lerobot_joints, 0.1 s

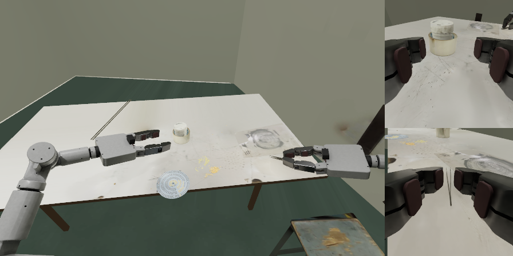R joints -61 56 128 -36 69 110 -111, 646 -423 19, 39 85 -34, 91 -42 -1, 31. L joints -107 -86 92 -98 -63 65 51, 723 150 70, 55 -79 -26, -82 -57 0, 102. Torso joints 169. Base. Camera 59 2 659, 79 0 -62, 0 -100 -1
{"right_j1.pos": -60.7, "right_j2.pos": 56.1, "right_j3.pos": 127.7, "right_j4.pos": -36.4, "right_j5.pos": 69.2, "right_j6.pos": 109.5, "right_j7.pos": -110.8, "right_grip.pos": 30, "left_j1.pos": -107.3, "left_j2.pos": -86.1, "left_j3.pos": 92.3, "left_j4.pos": -97.6, "left_j5.pos": -62.7, "left_j6.pos": 65.0, "left_j7.pos": 51.2, "left_grip.pos": 100, "t1.pos": 168.8, "forward.pos": 0.0, "left.pos": 0.0, "turn_left.pos": 0.0}

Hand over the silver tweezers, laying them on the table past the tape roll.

{"right_j1.pos": -60.3, "right_j2.pos": 56.0, "right_j3.pos": 127.5, "right_j4.pos": -35.3, "right_j5.pos": 69.0, "right_j6.pos": 109.6, "right_j7.pos": -110.9, "right_grip.pos": 19, "left_j1.pos": -107.3, "left_j2.pos": -86.1, "left_j3.pos": 92.3, "left_j4.pos": -97.6, "left_j5.pos": -62.7, "left_j6.pos": 65.0, "left_j7.pos": 51.2, "left_grip.pos": 100, "t1.pos": 168.8, "forward.pos": 0.0, "left.pos": 0.0, "turn_left.pos": 0.0}
